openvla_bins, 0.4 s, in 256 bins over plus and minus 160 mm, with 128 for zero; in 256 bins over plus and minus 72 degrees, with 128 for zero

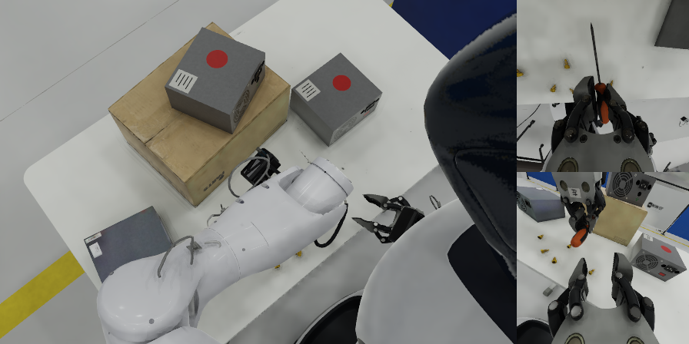R 209 73 1004, -87 -43 24, 46 -89 6, 41. L 83 54 1020, -1 5 100, 66 -75 5, 17. Camera 1082, 0 -36 -93

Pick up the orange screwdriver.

128 128 128 128 128 128 95 141 116 131 128 127 120 0
